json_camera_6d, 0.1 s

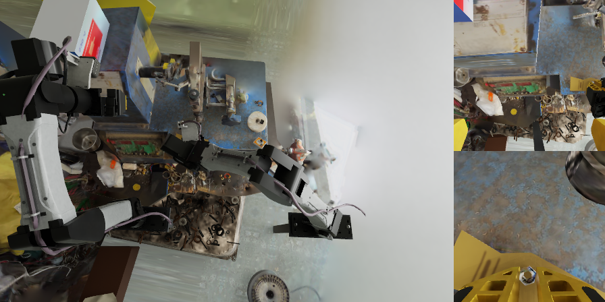R -129 -43 912, -13 -38 92, 98 -19 6, 10. L -326 -128 631, 4 -17 99, 100 5 -3, 94. Camera 1132, 1 -32 -95
{"right": {"position": [-0.129, -0.043, 0.912], "rotation": [-0.147, -0.906, -0.397, 0.980, -0.187, 0.063], "gripper": 0.010}, "left": {"position": [-0.326, -0.128, 0.631], "rotation": [0.047, -0.985, -0.168, 0.998, 0.053, -0.032], "gripper": 0.094}}

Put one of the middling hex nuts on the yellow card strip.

{"right": {"position": [-0.131, -0.044, 0.911], "rotation": [-0.145, -0.904, -0.402, 0.980, -0.188, 0.069], "gripper": 0.008}, "left": {"position": [-0.326, -0.128, 0.630], "rotation": [0.047, -0.984, -0.169, 0.998, 0.054, -0.032], "gripper": 0.094}}
